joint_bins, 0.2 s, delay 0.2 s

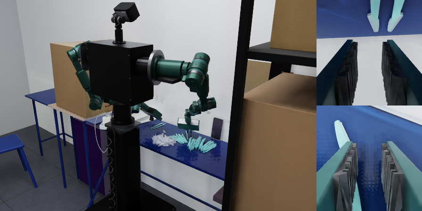R joints -55 96 62 -29 -1 23 22, 567 -41 24, 58 31 -75, 44 -90 -2, 18. L joints 69 93 -53 -61 32 50 116, 524 213 72, 74 -7 -67, 10 100 0, 19. Camera -1037 -1085 920, 72 60 -34, 64 -77 0

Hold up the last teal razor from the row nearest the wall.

112 109 108 79 151 144 115 59 128 128 128 128 128 128 128 59
